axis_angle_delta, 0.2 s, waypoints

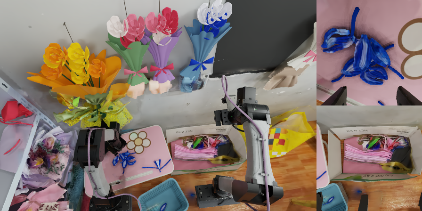R 272 -324 771, 44 -1 -90, -2 -100 0, 90. L 310 255 416, 2 0 -100, 70 -71 1, 47. Camera -93 12 1455, 57 -3 -82, -10 -99 -3

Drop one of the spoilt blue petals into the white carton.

right position: 0.0 0.0 0.0
left position: -0.2 -0.1 -0.6; rotation: -0.09 0.94 0.33 1.4; gripper: 4.8
